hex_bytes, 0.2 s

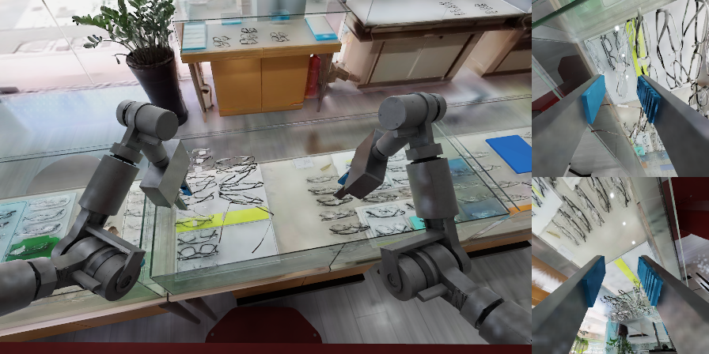R 208 568 379, -24 97 10, -40 0 -92, 38. L -222 610 367, 8 100 -1, 14 0 99, 37. Base. Head 0 55. Camera 704, 1 81 59, 100 -1 0

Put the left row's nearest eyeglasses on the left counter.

8008008008008008008377FF81A8A28197F88AA858800800800800800
